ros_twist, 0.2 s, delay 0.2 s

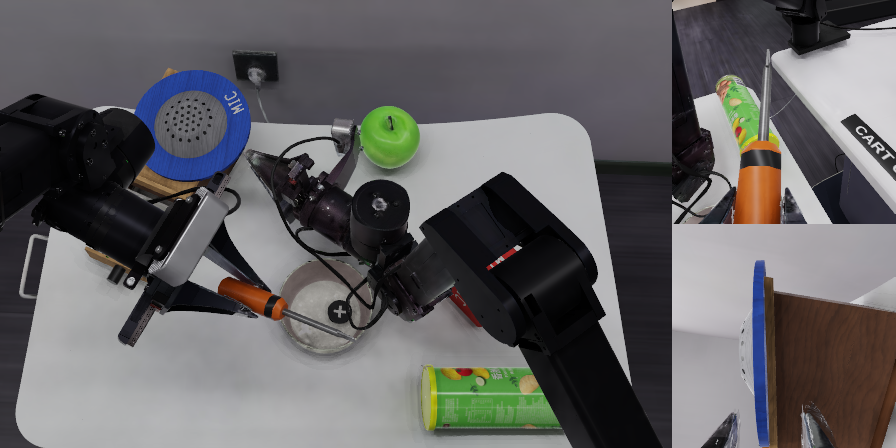R 458 79 95, 60 80 -3, 12 -13 -98, 31. L 234 63 243, -39 -86 -34, -90 44 -6, 20. Camera 7 0 865, 43 -2 -90, 0 -100 2

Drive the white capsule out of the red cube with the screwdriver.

right_twist: {linear: {x: -0.031, y: -0.091, z: 0.069}, angular: {x: -0.38, y: -0.27, z: 0.05}}
right_gripper: {position: 0.045}
left_twist: {linear: {x: 0.000, y: 0.000, z: 0.000}, angular: {x: 0.00, y: 0.00, z: 0.00}}
left_gripper: {position: 0.000}
